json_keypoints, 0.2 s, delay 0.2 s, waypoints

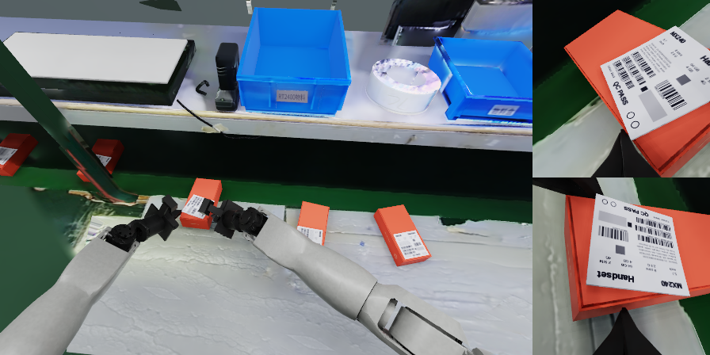R 547 228 46, 40 67 -63, 91 -35 21, 0. L 561 341 53, 67 -46 -58, -68 -70 -23, 0. Base. Head 0 55. Camera 160 61 826, 57 0 -82, -1 -100 0
{"right": {"points": [499.4, 147.9, 121.3, 538.3, 231.7, 44.0, 556.5, 224.7, 48.2]}, "left": {"points": [480.4, 396.6, 122.4, 554.5, 334.3, 50.9, 568.1, 348.3, 55.5]}, "base": [0.0, 0.0, 0.000], "head": [0.000, 0.955]}

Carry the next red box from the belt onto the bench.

{"right": {"points": [465.5, 152.4, 121.7, 503.3, 236.3, 44.0, 521.7, 229.6, 48.3]}, "left": {"points": [442.7, 403.0, 120.1, 517.0, 339.3, 49.9, 530.7, 353.1, 54.7]}, "base": [0.0, 0.0, -0.001], "head": [0.000, 0.958]}
